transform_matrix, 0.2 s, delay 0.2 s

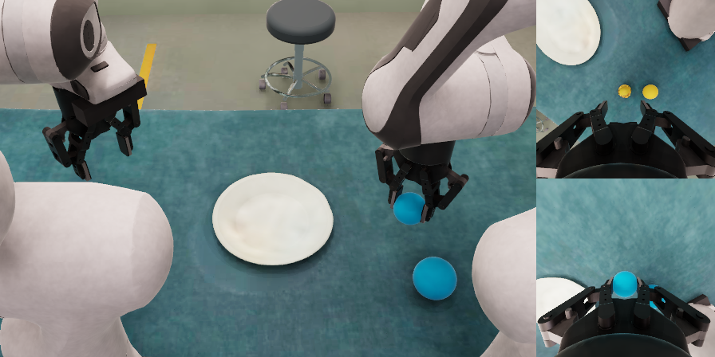R 290 -166 77, -10 -1 -100, -58 -81 6, 41. L 309 298 140, -4 0 -100, -76 65 3, 64. Camera -253 34 705, 68 2 -73, 4 -100 0
right matrix: 0.811 -0.578 -0.095 0.290 -0.581 -0.814 -0.009 -0.166 -0.072 0.062 -0.995 0.077; gripper: 0.041
left matrix: -0.651 -0.758 -0.038 0.309 -0.758 0.652 -0.005 0.298 0.029 0.026 -0.999 0.140; gripper: 0.064

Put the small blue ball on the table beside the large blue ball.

right matrix: 0.809 -0.577 -0.112 0.286 -0.582 -0.813 -0.017 -0.196 -0.082 0.079 -0.994 0.041; gripper: 0.001
left matrix: -0.650 -0.759 -0.038 0.309 -0.759 0.650 -0.006 0.298 0.029 0.025 -0.999 0.140; gripper: 0.065
